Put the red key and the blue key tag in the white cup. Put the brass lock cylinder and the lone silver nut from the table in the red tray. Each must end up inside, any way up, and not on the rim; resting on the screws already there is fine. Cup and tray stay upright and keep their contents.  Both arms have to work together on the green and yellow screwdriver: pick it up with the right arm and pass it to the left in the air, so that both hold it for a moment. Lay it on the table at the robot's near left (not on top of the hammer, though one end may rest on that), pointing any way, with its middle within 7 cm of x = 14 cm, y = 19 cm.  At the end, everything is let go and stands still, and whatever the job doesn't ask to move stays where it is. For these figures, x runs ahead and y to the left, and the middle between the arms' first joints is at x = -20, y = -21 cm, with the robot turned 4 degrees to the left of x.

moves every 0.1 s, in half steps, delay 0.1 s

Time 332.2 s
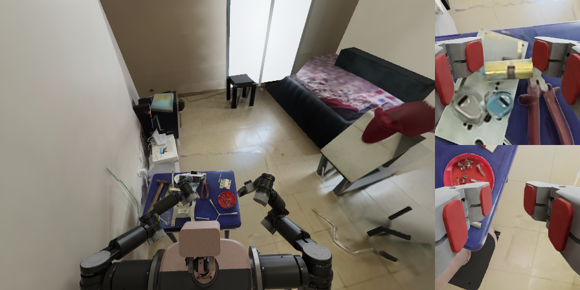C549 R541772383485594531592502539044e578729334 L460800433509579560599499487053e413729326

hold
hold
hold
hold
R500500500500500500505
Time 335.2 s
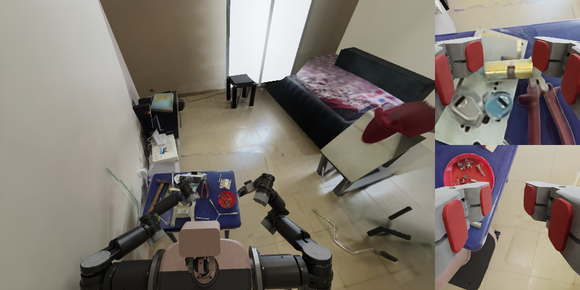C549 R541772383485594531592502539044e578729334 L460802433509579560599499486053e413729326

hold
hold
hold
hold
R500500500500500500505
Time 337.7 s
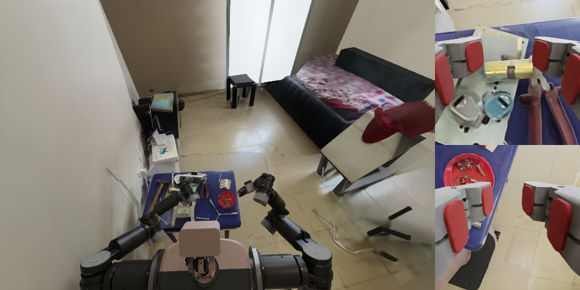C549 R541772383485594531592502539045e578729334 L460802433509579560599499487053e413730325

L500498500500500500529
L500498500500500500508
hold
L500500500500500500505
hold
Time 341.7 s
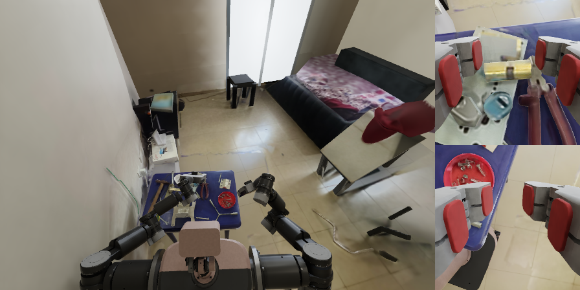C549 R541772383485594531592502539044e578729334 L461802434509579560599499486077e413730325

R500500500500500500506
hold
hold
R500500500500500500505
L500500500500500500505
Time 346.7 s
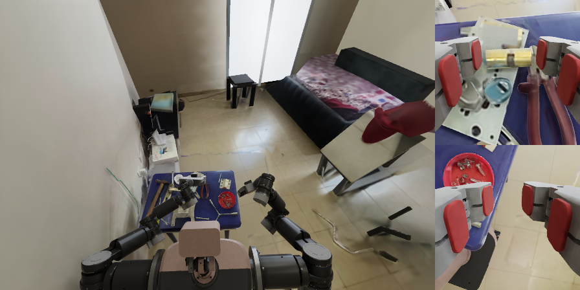C549 R541773383485594531592501539044e578729334 L460802429507579561599499489077e412734323

hold
hold
hold
R498500501500500500506
hold
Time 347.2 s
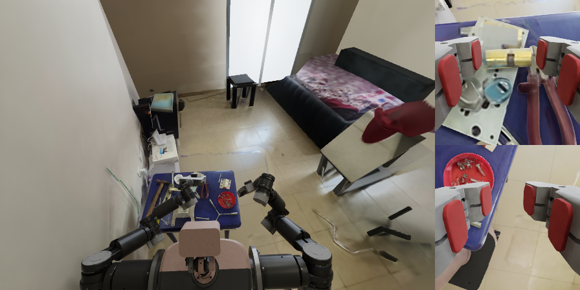C549 R541773383485594531592501539048e578729334 L460802429507579561599499489077e412734323

hold
hold
hold
hold
hold
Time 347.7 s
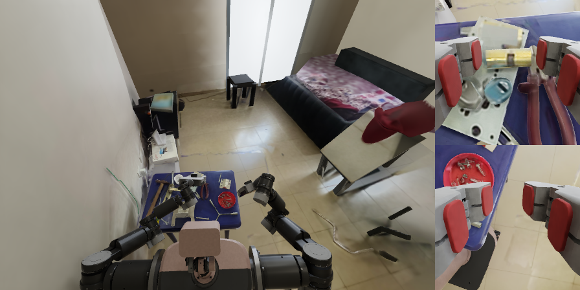C549 R541773383485594531592501539044e578729334 L460802429507579561599499489077e412734323

R500500500500500500505
hold
hold
hold
hold
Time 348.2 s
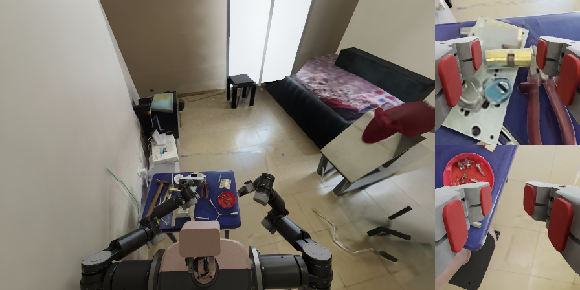C549 R541773383485594531592501539048e578729334 L460802429507579561599499489077e412734323

hold
hold
hold
hold
hold
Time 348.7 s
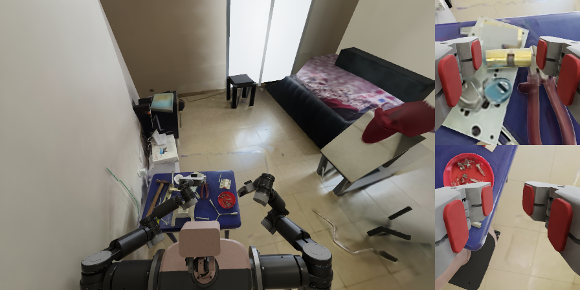C549 R541773383485594531592501539044e578729334 L460802429507579561599499489077e412734323

hold
hold
hold
hold
hold
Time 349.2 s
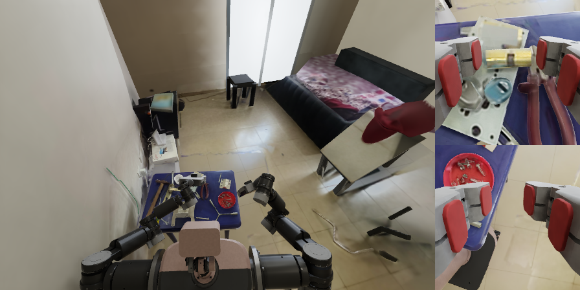C549 R541773383485594531592501539048e578729334 L460802429507579561599499489077e412734323

hold
hold
hold
hold
hold
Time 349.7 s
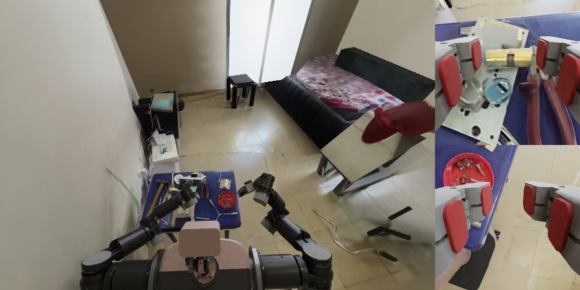C549 R541773383485594531592501539043e578729334 L460802429507579561599499489077e412734323

R500500500500500500505
L501500502500500500480
L501502502500500500480
hold
L501502502500500500506
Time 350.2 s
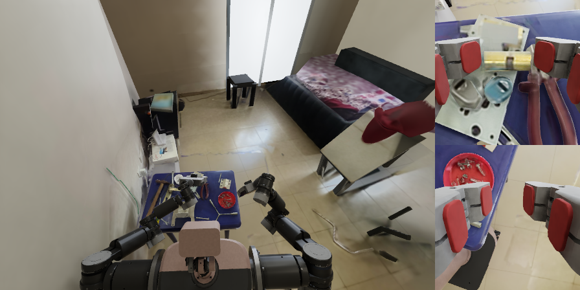C549 R541773383485594531592501539048e578729334 L460803429507579561599499489056e412734323

hold
hold
L500500500500500500506
hold
L500492500
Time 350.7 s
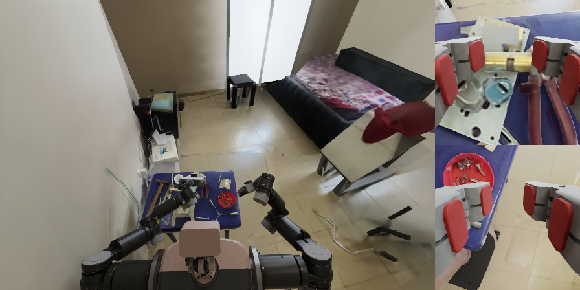C549 R541773383485594531592501539042e578729334 L460803429507579561599499489056e412734324

R500500500500500500505 L502484499500500500505
L500482500
L501480502
L501488502
L501496502
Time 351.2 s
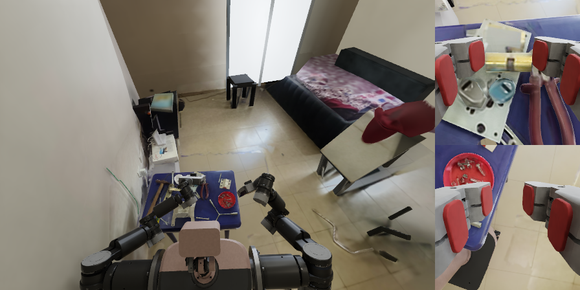C549 R541773383485594531592501539047e578729334 L459800429506579560600499490056e412733324

hold
hold
R500500500500500500505
hold
hold
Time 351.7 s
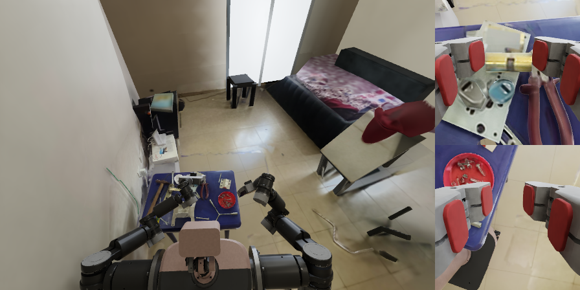C549 R541773383485594531592501539042e578729334 L459799429506579561600499490056e412732324

R500500500500500500506
hold
hold
hold
hold
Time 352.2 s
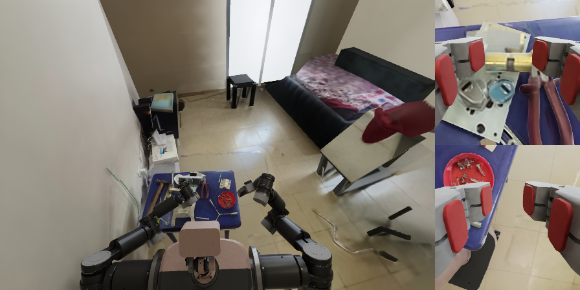C549 R541773383485594531592501539047e578729334 L459799429506579561600499490056e412732324

hold
hold
R500500500500500500505
hold
hold
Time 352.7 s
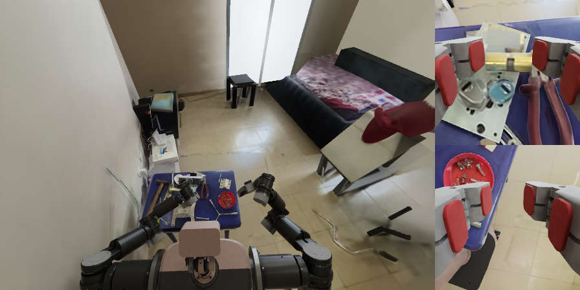C549 R541773383485594531592501539043e578729334 L459799429506579561600499490056e412732324

R500500500500500500505
hold
hold
hold
hold
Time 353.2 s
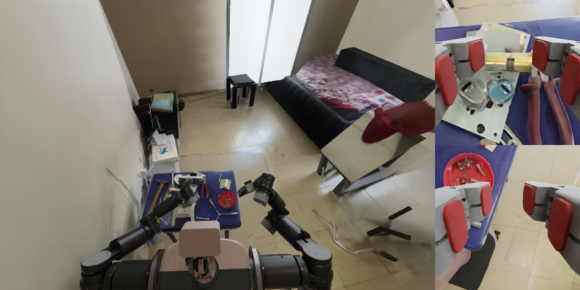C549 R541773383485594531592502539047e578729334 L459799429506579561600499490056e412732324

hold
hold
R500500500500500500505
hold
hold
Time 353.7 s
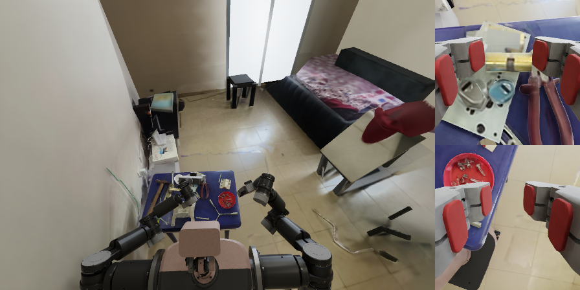C549 R541773383485594531592502539043e578729334 L459799429506579561600499490056e412732324

hold
hold
hold
hold
hold
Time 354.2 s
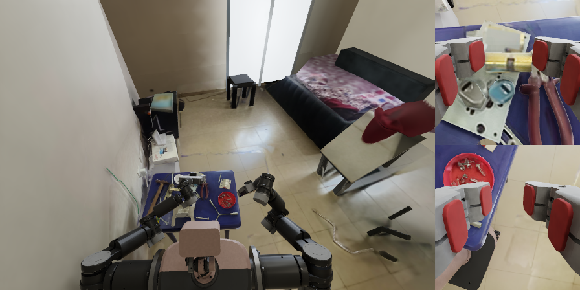C549 R541773383485594531592502539048e578729334 L459799429506579561600499490056e412732324

hold
hold
hold
hold
hold
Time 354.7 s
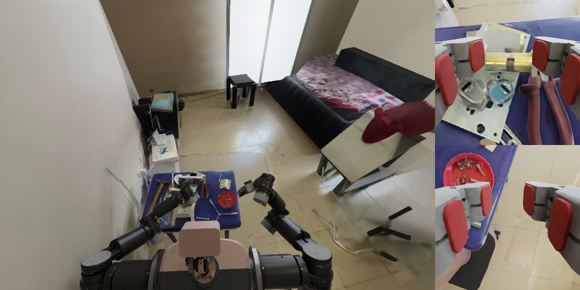C549 R541773383485594531592502539045e578729334 L459799429506579561600499490056e412732324

R500500500500500500505
hold
hold
hold
hold
